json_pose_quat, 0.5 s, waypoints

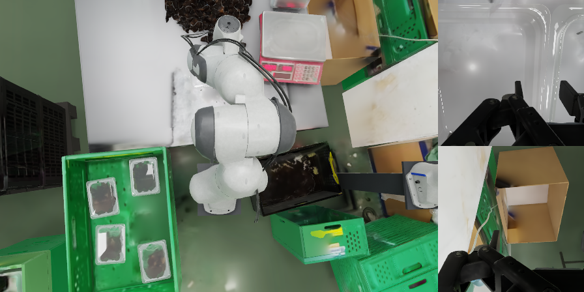R 346 -446 395, 46 0 -89, 1 100 1, 88. L 487 516 105, 0 1 -100, -9 100 1, 46. Camera 37 617 1165, 10 -9 -99, -1 -100 9
{"right": {"position": [0.346, -0.446, 0.395], "rotation": [0.239, 0.005, 0.971, 0.003], "gripper": 0.088}, "left": {"position": [0.487, 0.516, 0.105], "rotation": [0.002, 0.044, -0.999, -0.003], "gripper": 0.046}}

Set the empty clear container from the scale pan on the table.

{"left": {"position": [0.482, 0.534, 0.031], "rotation": [0.002, 0.042, -0.999, 0.001], "gripper": 0.006}}
